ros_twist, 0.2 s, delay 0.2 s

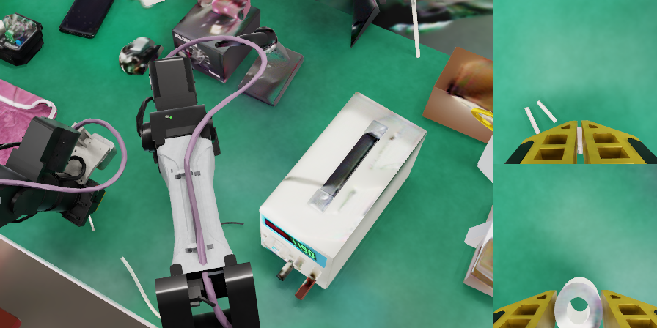R 428 128 115, 36 31 -88, 66 -75 1, 31. L 300 230 56, 47 -2 -88, -4 -100 0, 3. Camera 45 -201 947, 42 23 -88, 49 -87 0

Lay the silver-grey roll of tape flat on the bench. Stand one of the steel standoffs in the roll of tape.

right_twist: {linear: {x: 0.020, y: 0.019, z: -0.102}, angular: {x: 0.01, y: -0.02, z: 0.00}}
right_gripper: {position: 0.018}
left_twist: {linear: {x: -0.032, y: 0.006, z: -0.012}, angular: {x: -0.03, y: -0.20, z: -0.09}}
left_gripper: {position: 0.000}
